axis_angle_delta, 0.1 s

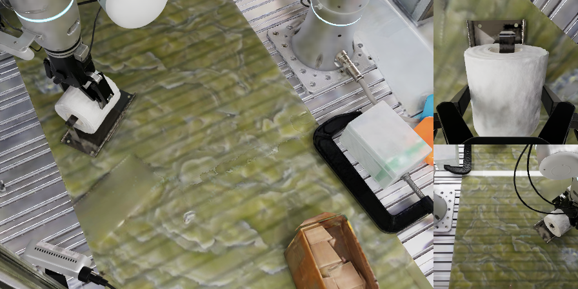R 610 -73 95, 1 0 -100, 59 -81 1, 90. Camera 629 540 990, -23 -38 -90, -88 47 3

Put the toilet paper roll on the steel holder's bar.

position: 0.2 0.3 -0.3; rotation: -0.30 0.59 0.75 0.3; gripper: 7.6
